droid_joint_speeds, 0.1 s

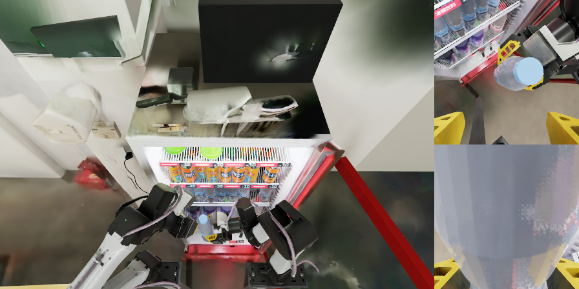R joints 31 97 11 49 -56 -31, 152 25 505, -5 95 -32, 100 5 -2, 54. L joints -33 48 56 -69 14 -3, 142 93 664, 27 -46 -85, -58 -78 23, 64. Camera -99 -22 1448, 57 1 -82, 1 -100 -1

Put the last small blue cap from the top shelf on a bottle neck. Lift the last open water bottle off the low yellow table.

[0.00, 0.00, 0.00, 0.00, 0.00, 0.00, 0.86, -0.41, 0.43, 0.36, -0.30, -0.37, -0.85, 0.36]
